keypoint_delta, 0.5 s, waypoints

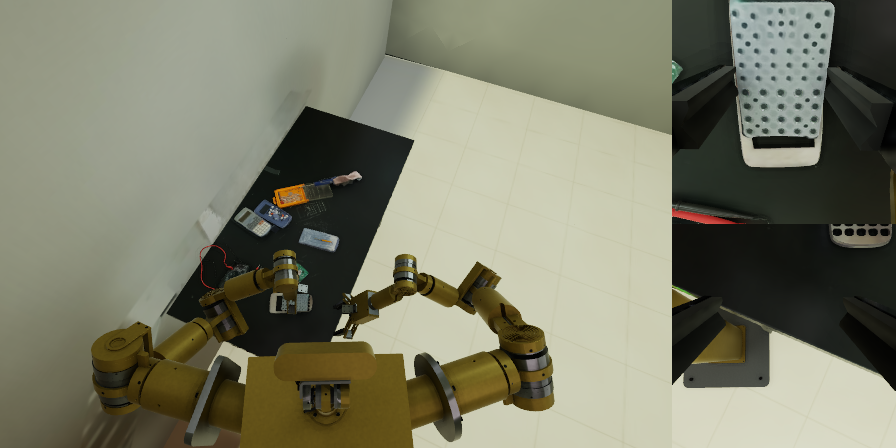R 15 1269 359, -51 86 0, -1 0 100, 81. L -136 1300 439, -1 100 0, -2 0 -100, 63. Camera 1324, 1 86 51, 100 -1 0

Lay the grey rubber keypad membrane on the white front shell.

R499500500502500495502500504 L501510503500500486499500513
